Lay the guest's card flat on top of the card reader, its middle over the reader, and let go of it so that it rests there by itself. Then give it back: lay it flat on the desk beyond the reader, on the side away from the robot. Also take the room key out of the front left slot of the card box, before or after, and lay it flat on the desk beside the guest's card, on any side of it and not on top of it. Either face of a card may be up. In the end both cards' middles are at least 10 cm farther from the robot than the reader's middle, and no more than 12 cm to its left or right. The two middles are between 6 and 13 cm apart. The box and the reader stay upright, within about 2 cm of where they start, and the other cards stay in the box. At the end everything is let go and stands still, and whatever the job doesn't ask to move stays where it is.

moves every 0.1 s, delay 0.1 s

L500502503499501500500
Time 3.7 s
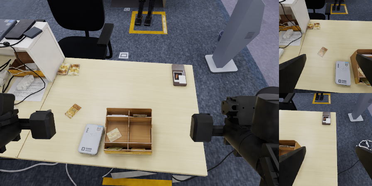C555 R553600300502565576600499498086 L426599302499563578600502499087

L499508510497503502500
L498516521495505504500
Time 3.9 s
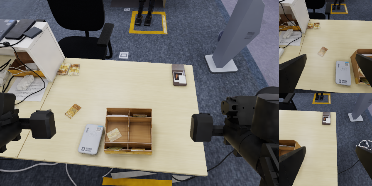C555 R553600300502565576600499498086 L426599303499563578600502499086

L497525530492508505500
L496534538490511505500
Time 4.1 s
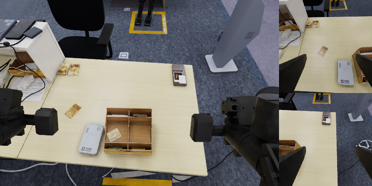C555 R553600300502565576600499498086 L426604308501567574600505494086

L495542541489513505500
L493551543489514504500
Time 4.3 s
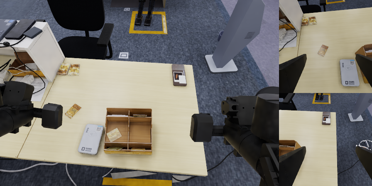C555 R553600300502565576600499498086 L425612315504573568599508486086

L489558542489515503500
L489564538489516502500
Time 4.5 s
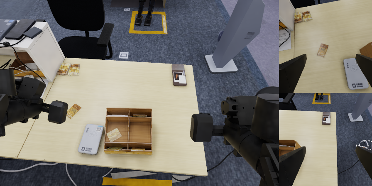C555 R553600300502565576600499498086 L423623323509578562597508475086

L488565533491515501500
L488563528492514500500
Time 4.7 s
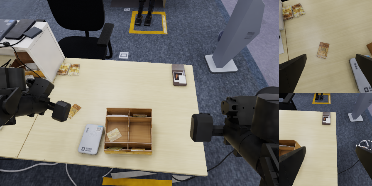C555 R553600300502565576600499498086 L421633329514582556594507467086

L490559521493513499500
L491550515495511499500
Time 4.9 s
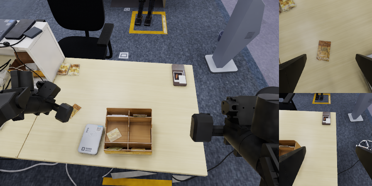C555 R553600300502565576600499498086 L419649335520586547589504455086

L493539509497508499500
L495523506498504499500
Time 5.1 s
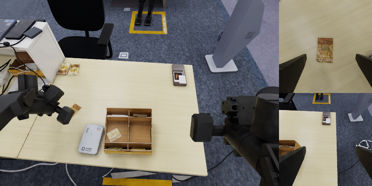C555 R553600300502565576600499498086 L417659337524587543586501449086

L498509503
hold
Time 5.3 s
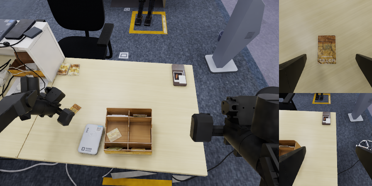C555 R553600300502565576600499498086 L416663338526587541585500447086

hold
hold
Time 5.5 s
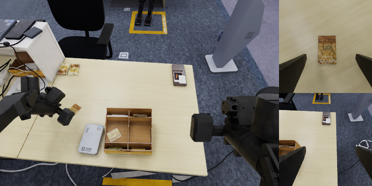C555 R553600300502565576600499498086 L416663338526587541585500447086

hold
L501505503500500500492
L501510506500500500492
L501514506500500500485
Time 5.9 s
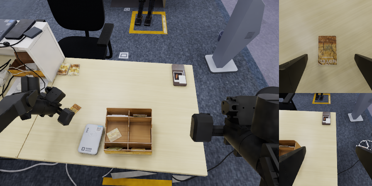C555 R553600300502565576600499498086 L416664339526587541584500446078

L502515506500500500487
L501510504500500500489
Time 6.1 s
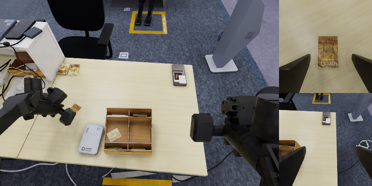C555 R553600300502565576600499498086 L417667340526587541584500446063

L500509504500500500506
L501511506
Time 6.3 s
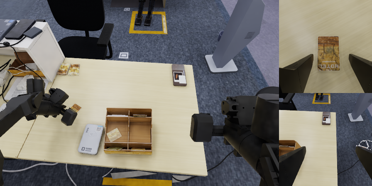C555 R553600300502565576600499498086 L417669341526587541584500446062

L501513506
L502510504
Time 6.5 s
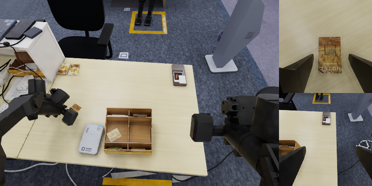C555 R553600300502565576600499498086 L417671342526587541584500446061

L501508503
L501506502
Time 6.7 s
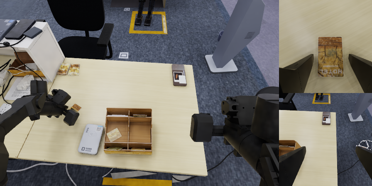C555 R553600300502565576600499498086 L417673343526587541584500446061

L500503502500500500492
L501502500500500500492
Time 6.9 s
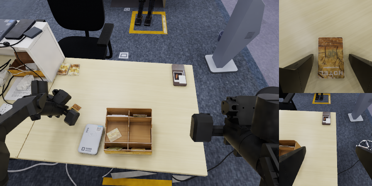C555 R553600300502565576600499498086 L417674343526587541584500446061

L500500499500500500485
L500493501501500500489
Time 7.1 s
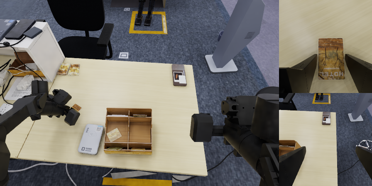C555 R553600300502565576600499498086 L418674343527587541584500446048

L500498499500500500491
L500499500500500500494
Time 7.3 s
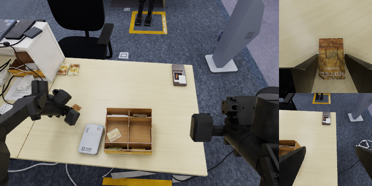C555 R553600300502565576600499498086 L418674343527587541584500446043

L500500499500500500495
L500500500500500500495
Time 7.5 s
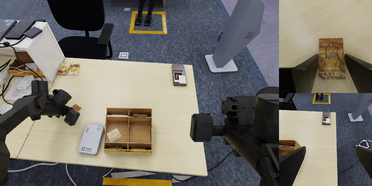C555 R553600300502565576600499498086 L418674343527587541584500446043

L501495498500500500505
L502488497
L503485496
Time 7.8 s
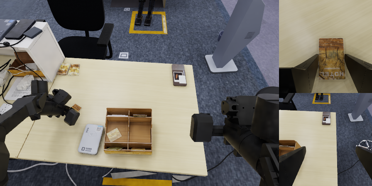C555 R553600300502565576600499498086 L418672343527587541584500446043

L503489496
L503489497
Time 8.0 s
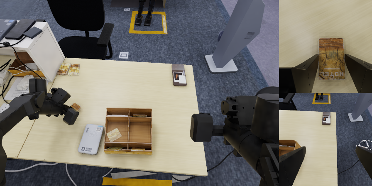C555 R553600300502565576600499498086 L418670342527587542584500446043

L503488496
L503486496
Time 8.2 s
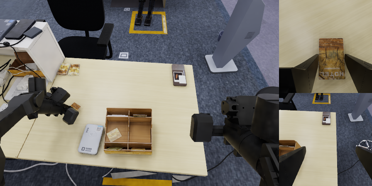C555 R553600300502565576600499498086 L419667341527587541584500446043

L502488497
L501494498
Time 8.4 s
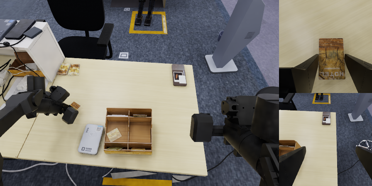C555 R553600300502565576600499498086 L419665341527587541584500446043

hold
hold
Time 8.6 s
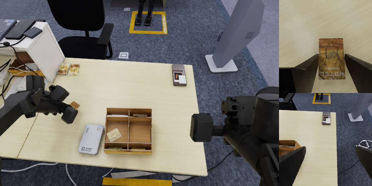C555 R553600300502565576600499498086 L420663341527587541584500446043

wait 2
L504500497
L514498490
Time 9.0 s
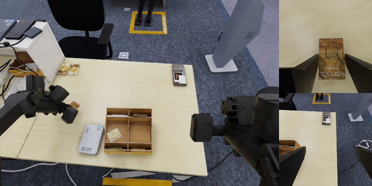C555 R553600300502565576600499498086 L420663340527587541584500446043

L528498479
L539498469499500500500
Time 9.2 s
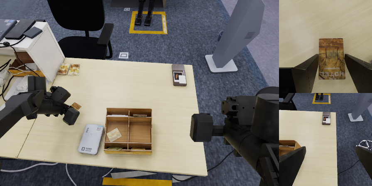C555 R553600300502565576600499498086 L423663338526587541584500446043

L543500460
L543502454
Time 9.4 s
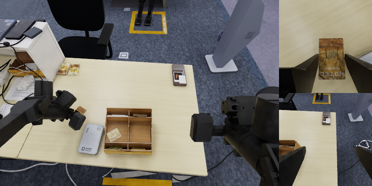C555 R553600300502565576600499498086 L429662333526587541584500446043

L539504452499501499500
L531506455
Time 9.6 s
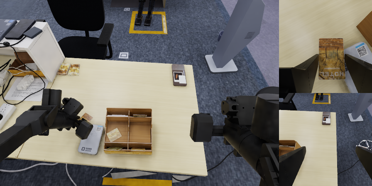C555 R553600300502565576600499498086 L440662322526587541584500446043

L522505463
L513504476
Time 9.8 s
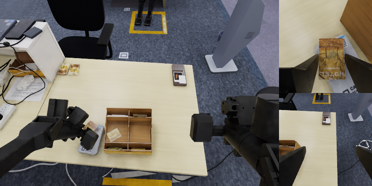C555 R553600300502565576600499498086 L445663313527587540584499445043

L505501490
L501500498
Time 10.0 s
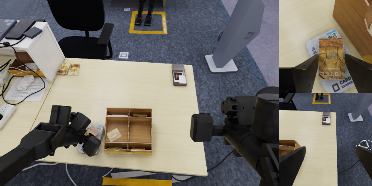C555 R553600300502565576600499498086 L447663309527588540584500445043

hold
hold
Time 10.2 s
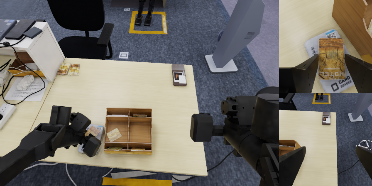C555 R553600300502565576600499498086 L448663309527587540584500445043

hold
L500502499500501500500
L500504498500503500500
L500505498500503500500
L500504499501503500500
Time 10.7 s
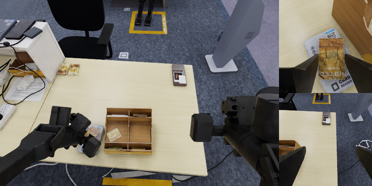C555 R553600300502565576600499498086 L447664309527587540583500444043

L500504500500503500500
L501505498499503500500
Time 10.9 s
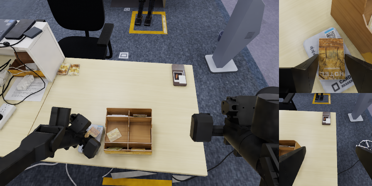C555 R553600300502565576600499498086 L448665309528587540582500442043

L501504499500503500500
L500505498500503500500
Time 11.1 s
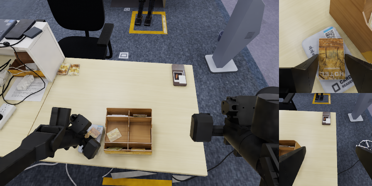C555 R553600300502565576600499498086 L448665308529587539581500441043

L500506498500504500500
L500505499500503500500
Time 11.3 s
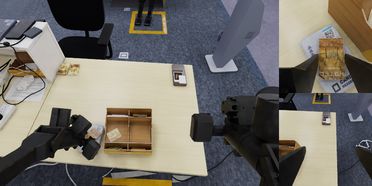C555 R553600300502565576600499498086 L448666308530587539579500439043

L501503499
hold
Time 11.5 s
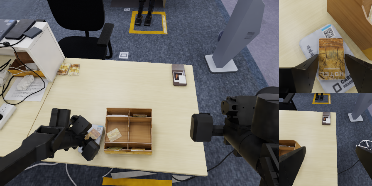C555 R553600300502565576600499498086 L448667308531587538578500438043

hold
hold
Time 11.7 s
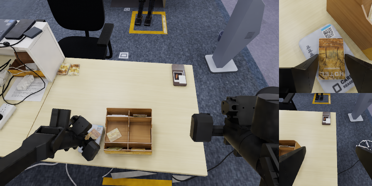C555 R553600300502565576600499498086 L448667308531587538578500437043

hold
L499500500500500500533
L500500500500500500533
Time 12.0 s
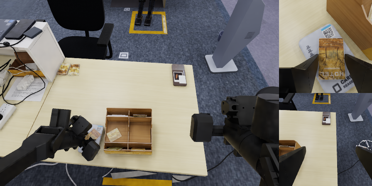C555 R553600300502565576600499498086 L448667308531587538578500437048

L500499500500500500523
L501498500
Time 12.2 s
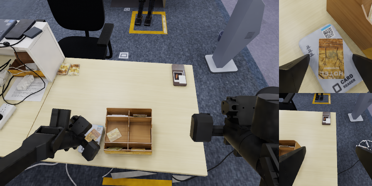C555 R553600300502565576600499498086 L448667308531587538578500437076

L499493499
L500487497
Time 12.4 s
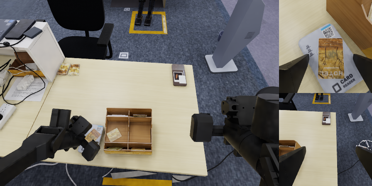C555 R553600300502565576600499498086 L448667308531587538578500437077

L500484496
L500487497
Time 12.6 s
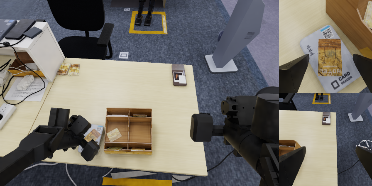C555 R553600300502565576600499498086 L448664307531587538578500437076

L500487497
L500485497
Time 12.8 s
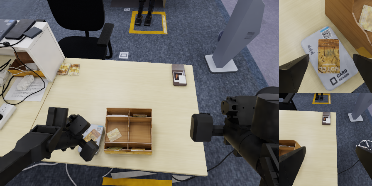C555 R553600300502565576600499498086 L448662306531587538578500437076

L500484496
L500485496
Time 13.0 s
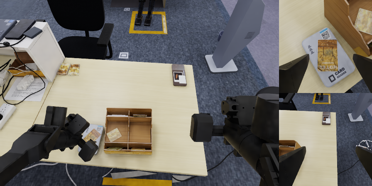C555 R553600300502565576600499498086 L448659306531587538578500437076

L499485496
L499485496
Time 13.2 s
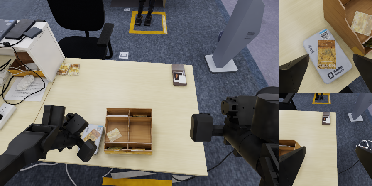C555 R553600300502565576600499498086 L448656305531587538578500437076

L499485496
L500484497
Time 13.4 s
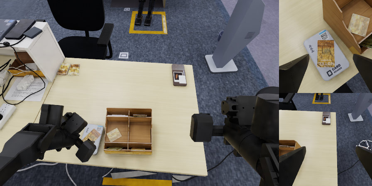C555 R553600300502565576600499498086 L448653304531587538578500437076

L500485496
L500485496
